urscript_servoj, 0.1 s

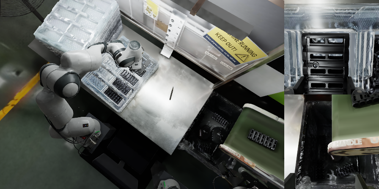R joints -3 -64 -9 -162 -6 127 -6, 350 -449 397, 50 -1 -87, -2 -100 0, 89. L joints 44 30 -49 -116 31 132 71, 597 366 120, 0 -1 -100, -100 6 0, 65. Camera 245 58 1243, 18 12 -98, 59 -81 0
servoj([-0.0438, -1.1225, -0.1658, -2.8302, -0.0968, 2.2226, -0.1076]) # right
rq_move(0) # right
servoj([0.7682, 0.5263, -0.8478, -2.0159, 0.5332, 2.3102, 1.2343]) # left
rq_move(70) # left

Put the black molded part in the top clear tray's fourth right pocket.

servoj([0.7714, 0.5177, -0.8488, -2.0225, 0.5314, 2.3072, 1.2359]) # left
rq_move(168) # left
